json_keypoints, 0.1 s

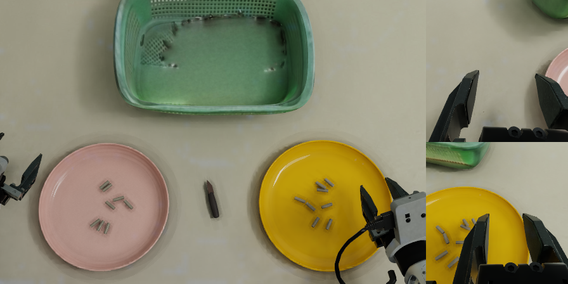R 301 -229 82, 86 36 -36, 40 -91 3, 34. L 302 294 76, 87 -26 -42, -36 -92 -18, 60. Camera 81 -18 927, 30 3 -95, 11 -99 0
{"right": {"points": [198.0, -272.5, 125.6, 290.0, -203.8, 81.2, 311.9, -253.6, 83.0]}, "left": {"points": [197.9, 324.4, 126.2, 288.1, 257.0, 68.5, 316.6, 330.3, 82.9]}}

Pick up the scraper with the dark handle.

{"right": {"points": [203.8, -215.7, 152.1, 275.2, -144.9, 81.2, 301.7, -191.6, 81.7]}, "left": {"points": [191.6, 303.3, 142.3, 256.9, 224.4, 68.0, 300.7, 290.5, 79.7]}}
